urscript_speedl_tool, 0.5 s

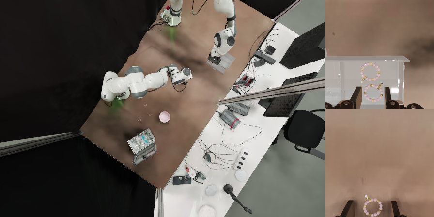R 201 1279 343, 0 100 0, 87 0 -49, 50. L 537 1214 566, -1 100 0, -81 -1 58, 33. Camera 1294, 0 100 3, 100 0 0

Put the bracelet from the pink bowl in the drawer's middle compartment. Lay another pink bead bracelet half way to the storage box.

speedl(in_tool([0.000, -0.001, -0.080, 0.00, 0.00, 0.00]), a=5) # right
rq_move(111) # right
speedl(in_tool([-0.001, 0.000, -0.041, 0.00, 0.00, -0.01]), a=5) # left
rq_move(159) # left
